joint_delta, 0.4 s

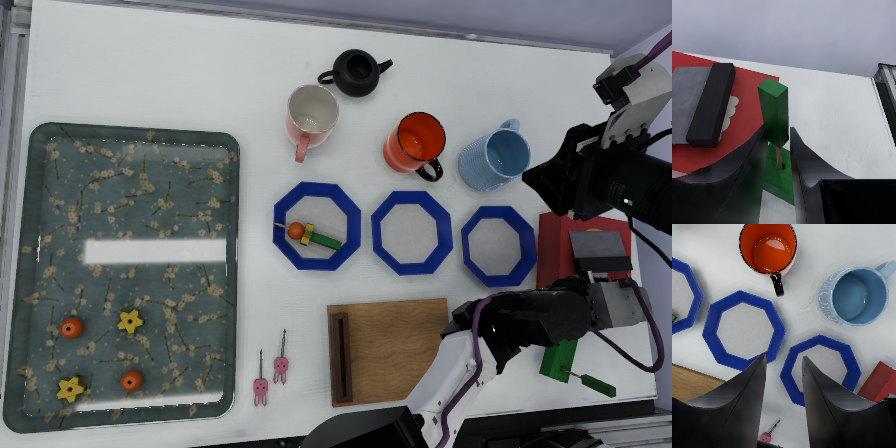R joints 20 110 126 -66 0 -1, 432 -151 273, 60 23 -77, 35 -94 0, 26. L joints -62 147 113 34 26 -10, 262 -348 132, 4 -100 0, -99 -4 16, 16. Camera 300 200 708, 15 -21 -97, -2 -98 21

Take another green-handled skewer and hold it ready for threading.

R500500500500500500501 L497521467552497500484
